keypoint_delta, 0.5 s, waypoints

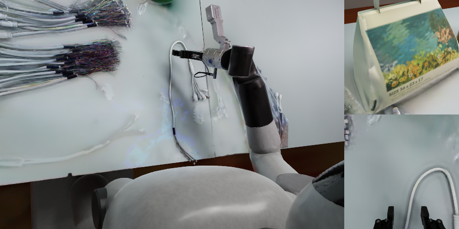R 399 619 352, -18 89 43, 97 8 24, 40. L -167 543 402, 14 58 80, 98 2 -19, 69. Camera 701, 50 85 17, 86 -51 0

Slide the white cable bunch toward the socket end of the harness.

R481529473556533428535523401
